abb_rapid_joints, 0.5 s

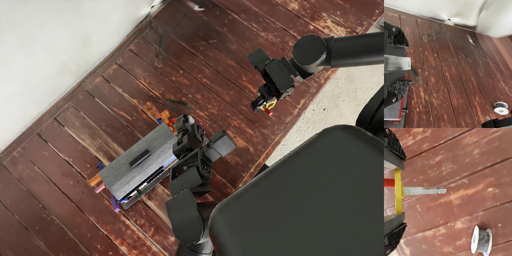R joints 20 -69 16 -112 -122 34 -65, 192 -392 84, -7 -15 -99, -35 -92 16, 66. L joints -7 21 -64 -125 -48 50 -35, 332 -117 211, 52 -59 -62, -80 -9 -59, 20. Camera 180 48 953, 18 -20 -96, -75 -66 0
T_ROB_R: MoveAbsJ [19.7,-69.1,16.3,-112.1,-122.1,33.7,-64.5], vmax, fine, tool0;
T_ROB_R: g_MoveTo 65.9;
T_ROB_L: MoveAbsJ [-7.4,21.4,-64.1,-124.6,-48.4,49.7,-34.7], vmax, fine, tool0;
T_ROB_L: g_MoveTo 19.8;

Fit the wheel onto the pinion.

T_ROB_R: MoveAbsJ [3.2,-65.2,22.2,-108.9,-115.4,55.0,-54.5], vmax, fine, tool0;
T_ROB_R: g_MoveTo 25.5;
T_ROB_L: MoveAbsJ [-9.9,18.4,-77.6,-118.5,-63.9,59.4,-40.7], vmax, fine, tool0;
T_ROB_L: g_MoveTo 0.0;
